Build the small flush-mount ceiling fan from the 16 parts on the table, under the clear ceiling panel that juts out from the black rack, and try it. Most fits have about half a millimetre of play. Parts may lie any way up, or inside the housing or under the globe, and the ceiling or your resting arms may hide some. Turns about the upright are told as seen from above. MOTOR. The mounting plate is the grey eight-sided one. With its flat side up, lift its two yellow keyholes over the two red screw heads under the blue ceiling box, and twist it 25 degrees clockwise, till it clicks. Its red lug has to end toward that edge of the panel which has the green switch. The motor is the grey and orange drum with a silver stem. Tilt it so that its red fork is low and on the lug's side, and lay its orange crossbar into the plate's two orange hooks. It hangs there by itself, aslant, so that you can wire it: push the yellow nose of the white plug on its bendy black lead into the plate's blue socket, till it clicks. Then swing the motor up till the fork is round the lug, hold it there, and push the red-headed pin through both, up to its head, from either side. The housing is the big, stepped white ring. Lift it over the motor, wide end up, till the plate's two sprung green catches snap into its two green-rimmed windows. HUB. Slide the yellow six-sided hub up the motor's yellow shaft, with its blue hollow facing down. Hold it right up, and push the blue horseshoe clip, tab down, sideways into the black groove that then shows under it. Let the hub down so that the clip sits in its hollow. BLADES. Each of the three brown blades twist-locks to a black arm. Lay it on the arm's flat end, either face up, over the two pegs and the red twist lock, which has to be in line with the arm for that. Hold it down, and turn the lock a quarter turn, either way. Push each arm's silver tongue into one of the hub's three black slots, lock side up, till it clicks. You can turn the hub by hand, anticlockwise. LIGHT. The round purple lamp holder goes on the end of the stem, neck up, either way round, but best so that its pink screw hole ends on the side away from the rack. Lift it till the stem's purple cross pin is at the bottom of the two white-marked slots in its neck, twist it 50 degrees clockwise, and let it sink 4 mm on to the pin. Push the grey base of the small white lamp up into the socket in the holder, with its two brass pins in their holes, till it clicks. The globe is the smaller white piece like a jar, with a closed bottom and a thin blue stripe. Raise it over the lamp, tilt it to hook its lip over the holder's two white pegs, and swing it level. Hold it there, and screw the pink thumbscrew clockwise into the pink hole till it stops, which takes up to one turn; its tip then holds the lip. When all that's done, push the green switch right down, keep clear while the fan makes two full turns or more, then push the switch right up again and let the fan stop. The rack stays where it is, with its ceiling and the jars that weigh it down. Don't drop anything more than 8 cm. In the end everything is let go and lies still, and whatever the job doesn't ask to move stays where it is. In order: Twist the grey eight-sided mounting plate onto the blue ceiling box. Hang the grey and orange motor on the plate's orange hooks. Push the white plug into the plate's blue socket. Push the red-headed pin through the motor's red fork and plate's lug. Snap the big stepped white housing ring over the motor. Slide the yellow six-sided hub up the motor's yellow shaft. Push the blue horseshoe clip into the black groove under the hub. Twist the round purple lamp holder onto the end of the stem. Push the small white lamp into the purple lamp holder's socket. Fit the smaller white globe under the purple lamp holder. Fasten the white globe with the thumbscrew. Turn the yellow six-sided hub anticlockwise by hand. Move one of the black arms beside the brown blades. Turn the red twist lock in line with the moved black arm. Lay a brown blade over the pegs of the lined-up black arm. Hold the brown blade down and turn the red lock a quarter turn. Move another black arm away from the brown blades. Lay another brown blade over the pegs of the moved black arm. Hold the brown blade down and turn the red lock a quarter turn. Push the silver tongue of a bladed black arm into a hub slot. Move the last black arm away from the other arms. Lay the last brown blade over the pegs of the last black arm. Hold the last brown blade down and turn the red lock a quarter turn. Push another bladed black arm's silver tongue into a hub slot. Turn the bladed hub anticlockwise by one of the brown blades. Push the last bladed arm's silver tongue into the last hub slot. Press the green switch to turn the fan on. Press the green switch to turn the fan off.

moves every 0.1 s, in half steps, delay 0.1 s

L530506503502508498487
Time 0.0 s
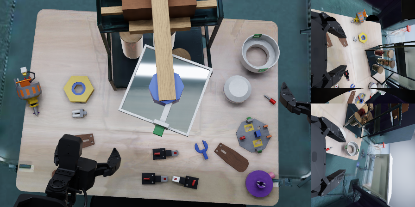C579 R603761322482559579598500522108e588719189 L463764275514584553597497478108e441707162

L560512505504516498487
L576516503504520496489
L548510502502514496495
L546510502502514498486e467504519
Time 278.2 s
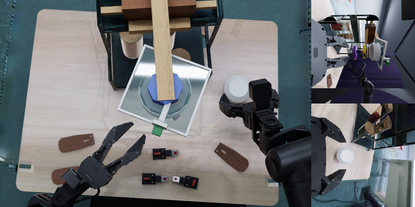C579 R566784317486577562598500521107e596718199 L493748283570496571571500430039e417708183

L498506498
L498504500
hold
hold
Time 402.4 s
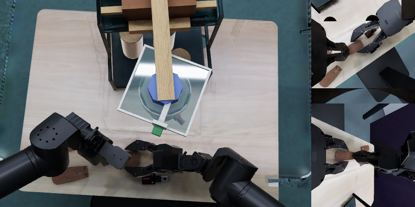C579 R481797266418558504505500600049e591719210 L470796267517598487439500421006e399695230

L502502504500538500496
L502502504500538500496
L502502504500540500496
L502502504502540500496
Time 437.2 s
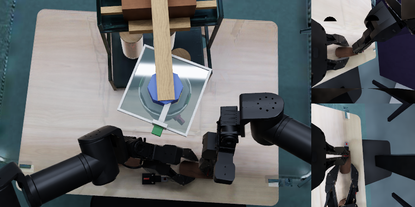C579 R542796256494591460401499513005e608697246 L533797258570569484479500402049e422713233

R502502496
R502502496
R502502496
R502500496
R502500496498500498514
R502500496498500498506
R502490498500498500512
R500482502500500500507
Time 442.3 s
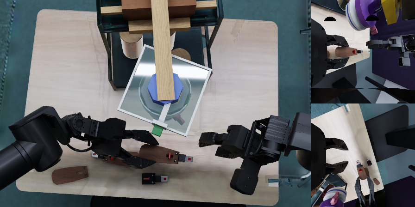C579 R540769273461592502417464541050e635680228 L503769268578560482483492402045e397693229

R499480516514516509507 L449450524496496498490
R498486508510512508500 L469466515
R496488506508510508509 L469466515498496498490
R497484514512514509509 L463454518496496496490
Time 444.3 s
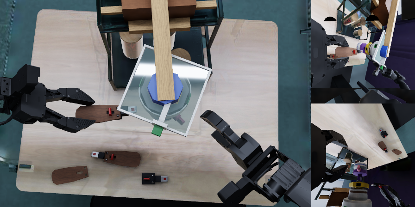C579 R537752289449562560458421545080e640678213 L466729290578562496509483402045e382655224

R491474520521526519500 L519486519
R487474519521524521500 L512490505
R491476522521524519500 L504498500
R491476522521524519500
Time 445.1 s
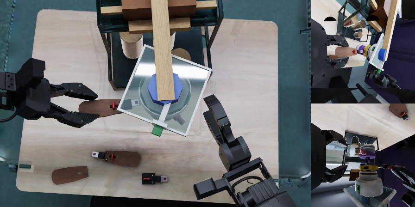C579 R535740300464527589492404526080e629696207 L468728293577564499512483402045e382655225

R498494506504508506500
R500490510508510506500
R496490508508508506500
R498494508506506506500
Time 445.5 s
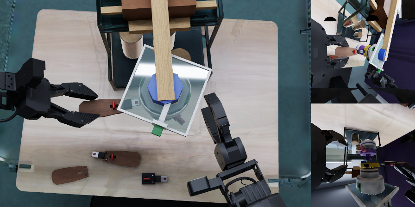C579 R535739301468521593497402521080e625701206 L468728293577564499512483402045e382655225

R498492508506506506500
R498494508504508504500
R498494508504508504500
R498496504504504504500
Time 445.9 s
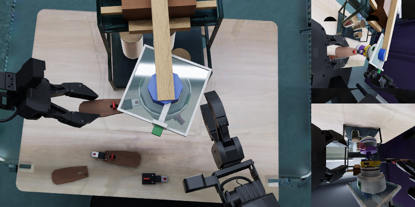C579 R534737303472516595501401517080e622703206 L468728293577563499512483402045e382655225

hold
hold
hold
hold
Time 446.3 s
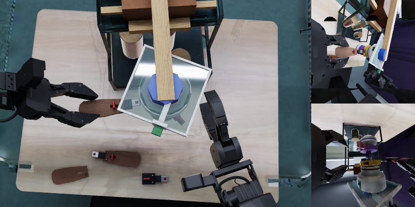C579 R534737303473514595503401515080e621704205 L468728293577563499512483402045e382656225

L504500504500504498490
L508500508498506496490
L507502512
L500502510
L500500506500502498490
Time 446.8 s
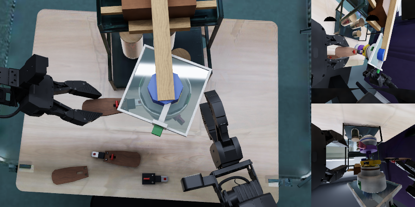C579 R534737303473514595503401515080e620705205 L470727294578562496509482402045e383660226

L502502508500504498490
L506502510500504498490
L504500508500504498490
L500500506
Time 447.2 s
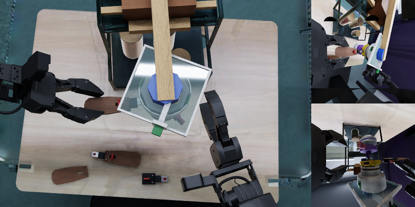C579 R534737303473514595503401515080e620705205 L472727294579560493506481402045e384663228

L496502504
L496502502
L496502502
L496502502
L496502502
L496502500
L496502500
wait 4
L502502500
L508502502
L512500501
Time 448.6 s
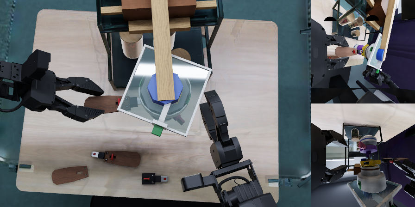C579 R534737303473514595503401515080e620705205 L471728295579560493506481402045e384664228

L512498499
L512496499
L514496499
L516496499
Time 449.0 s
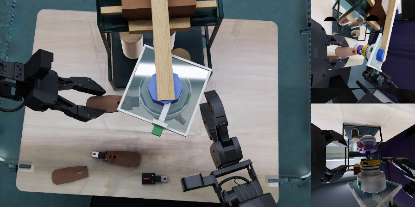C579 R534737303473514595503401515080e620705205 L473728296579561493506481402045e385665229

L516496499
L500500500500500500490
L500500500
hold
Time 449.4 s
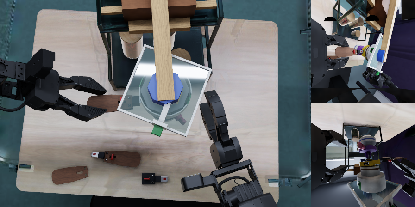C579 R534737303473514595503401515080e620705205 L473729296579562494507481402045e385665229

hold
hold
hold
L506500500
L510500500
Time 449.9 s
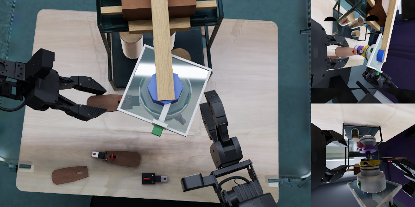C579 R534737303473514595503401515080e620705205 L473729296579561494507481402045e385665229

L514498499
L500500500
L500500500500500500490
L498500500
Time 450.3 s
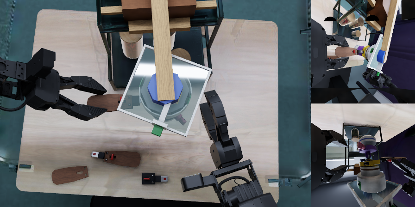C579 R534737303473514595503401515080e620705205 L473729296578562494507481402045e385666229

hold
hold
hold
hold
L496492494500502498490
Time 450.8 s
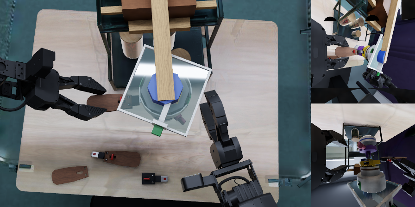C579 R534737303473514595503401515080e620705205 L473729296578562494508481402045e385666229

L492486490500502496490
L492492492
L496500496
hold
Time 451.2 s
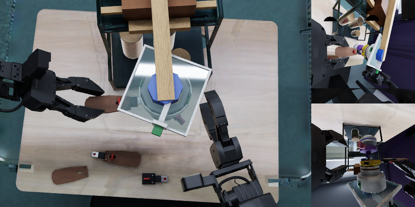C579 R534737303473514595503401515080e620705205 L472727295579560493506480402045e384664228

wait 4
L494500500
L490500500
L488502501
L488502501
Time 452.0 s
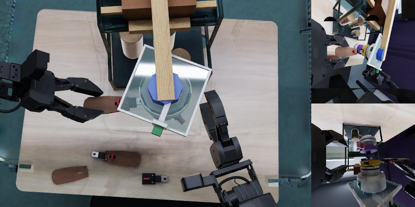C579 R534737303473514595503401515080e620705205 L471727295579560493506481402045e384663228

L492502500
L496502500
hold
hold
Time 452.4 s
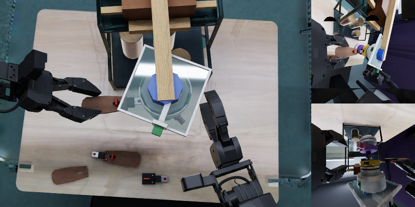C579 R534737303473514595503401515080e620705205 L470727295579560493506481402045e384663228

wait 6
L502500502504502500490
L506498506506502498490
L508498508506502498490
L510500508506502498490
L512498507506502498490
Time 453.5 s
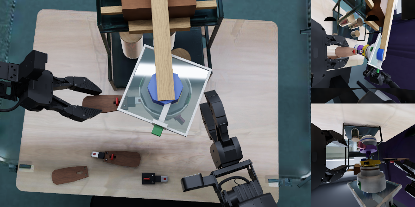C579 R534737303473514595503401515080e620705205 L470727296580560494505483402045e384663228

L508498506
L504498504
hold
hold
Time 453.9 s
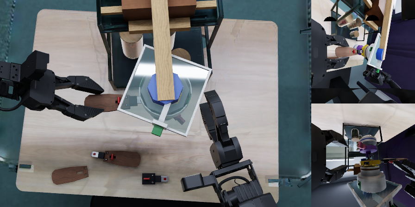C579 R534737303473514595503401515080e620705205 L471727296580559494504485401045e384664228

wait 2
L504500500
L508500502
L512498499
L510498498
L510498498
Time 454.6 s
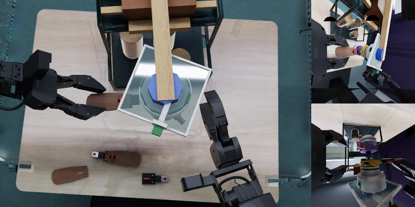C579 R534737303473514595503401515080e620705205 L473727297580559495504485401045e385665228

L512498499
L514498499
L510498500
L508498500
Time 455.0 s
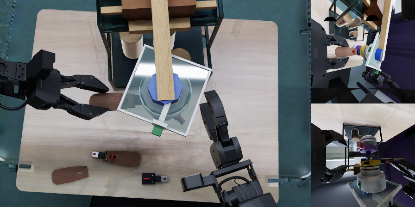C579 R534737303473514595503401515080e620705205 L475727297580559495504485401045e385666229

L510498500
L512498499
L510498500
L510496500
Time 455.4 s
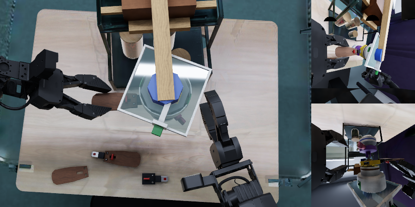C579 R534737303473514595503401515080e620705205 L476727297580560495504485401045e385667229

L512496499
L514496499
L512498497
L510498498
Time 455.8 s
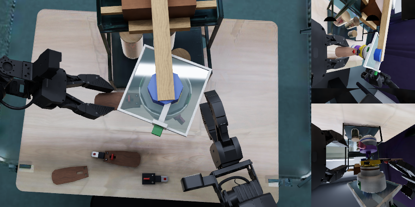C579 R534737303473514595503401515080e620705205 L478727297580560495504485401045e386668230

L514498499
L516496499
L500500500500500500490
L500500500
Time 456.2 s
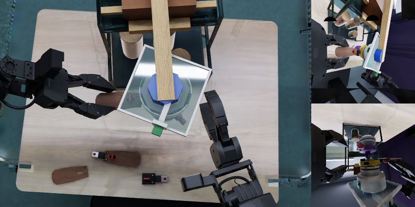C579 R534737303473514595503401515080e620705205 L478728297579560495505485401045e386669230

L500500500
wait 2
L504500496
L508498496
L512496495
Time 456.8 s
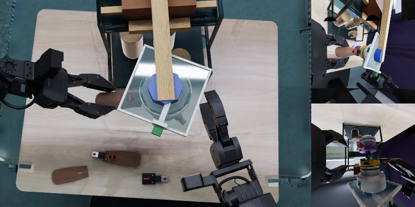C579 R534737303473514595503401515080e620705205 L478728297580560495505485401045e386668230

L500500500
L500500500500500500490
L500500498
hold
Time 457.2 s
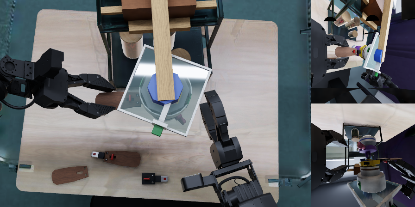C579 R534737303473514595503401515080e620705205 L478728297579561495505485401045e386668230

hold
hold
L496500498
L492502498
L488502499
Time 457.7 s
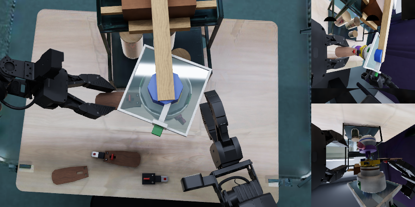C579 R534737303473514595503401515080e620705205 L478728297579561495505485401045e386668230

L490502498
L492502498
L494502500
L494502500
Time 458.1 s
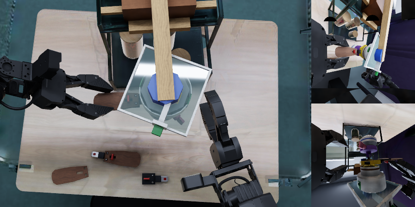C579 R534737303473514595503401515080e620705205 L477728297580560495505485401045e385667230

L496502500
L496504500
L496504500
L496502500
L496502500
L496502500
L496504500
L496504500
L496502500
L496502500
L496502500
L496502500
L496504500
L496504500
L496502502
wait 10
R497516476484498503467 L502502500500500500504
R494534450468494507467 L506500500
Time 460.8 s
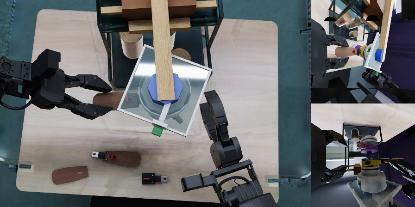C579 R534737303473516595503402517077e621704205 L476728297579561495505485401045e385667230

R491542438460490510462 L504500500500500500514
R489542440460490508478 L504498500500500500506
R490538448462492508489 L496488498500500498510
R486540451462492508500 L488476499500502498505
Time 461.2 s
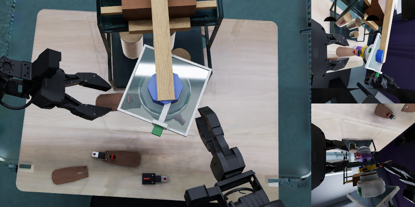C579 R532746291466539585507410544039e626700203 L476728298579561495506485401052e385667230

R484542453464492508500 L472458499
R482542451464492510500 L462444502
R480546451464490510500 L452438504
R480546455464490508500 L452442502
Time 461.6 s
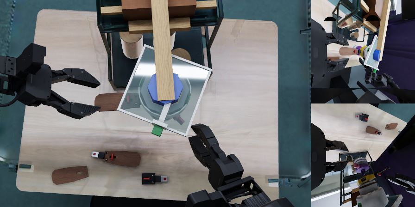C579 R528756280458558570509426567038e628697202 L469721298579561494505484401056e384661228

R489526474478496503500 L472462501
R487524477480496505500 L472486493506496500500
R476540463470492509500 L463498480508494502500
R487530477480496505500 L471504477
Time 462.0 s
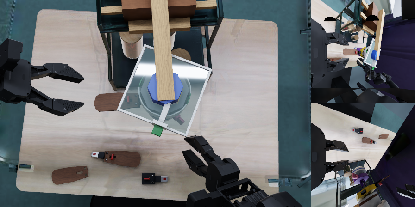C579 R524764272451569554508442581038e629697203 L460715298579562499508488401056e382652224

R491522486484498503500 L487526469502498502508
R481528477478494505500 L490546460506494502508
R481532475476494507500 L482560451504492504507
R483530477476496507500 L484562449502496504500
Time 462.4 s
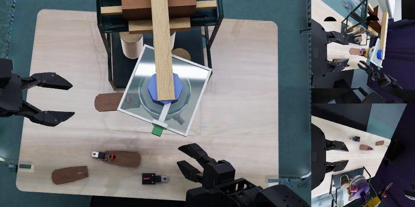C579 R520770266447574540507456590038e628698204 L455721294576564506514493401062e381643220

R483532475476494505500 L484560451502498502500
R481532477476494505500 L484558453502496502500
R479532477476496507500 L480558455502496502500
R479532477476496507500 L482558455500498502500
